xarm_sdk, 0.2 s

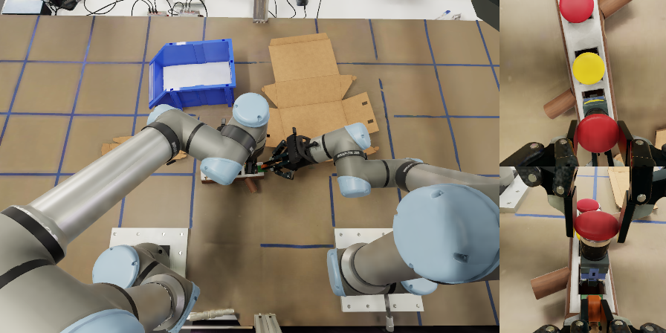R 316 -17 84, -7 77 -64, 100 9 0, 14. L 313 38 142, -2 -2 -100, 100 -7 -2, 40. Camera 28 52 959, 31 -1 -95, 0 -100 1
right.set_servo_cartesian([316.2, -17.0, 84.3, -180.0, -50.5, 95.1])
right.set_gripper_position(135)
left.set_servo_cartesian([312.9, 38.3, 142.0, -178.8, 1.1, 85.9])
left.set_gripper_position(384)

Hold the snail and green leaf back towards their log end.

right.set_servo_cartesian([316.1, -19.0, 82.5, -179.6, -50.1, 94.7])
right.set_gripper_position(0)
left.set_servo_cartesian([312.8, 38.4, 138.2, -178.7, 1.1, 86.0])
left.set_gripper_position(0)
